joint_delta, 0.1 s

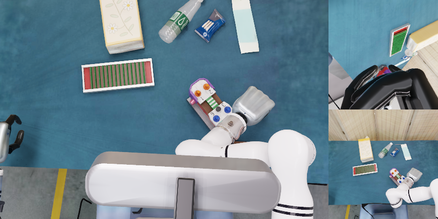R joints 89 -85 28 -101 53 112 -45, 399 -219 188, 24 24 -94, 75 -66 2, 85, tips -31 84 132, -40 152 140, -43 79 92, -54 79 74, -68 84 61. L joints -11 -69 8 -91 79 95 7, 320 420 187, 42 -61 -67, 88 9 47, 18, tips 29 97 114, 53 115 133, 49 78 87, 63 78 74, 72 83 55. Camera 209 1 1117, 19 1 -98, 3 -100 0

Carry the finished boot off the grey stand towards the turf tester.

R555429502616556509514506t500500500i500500500m500500500r500500500 L500500500500500500500501t500501499i500499500r500500500
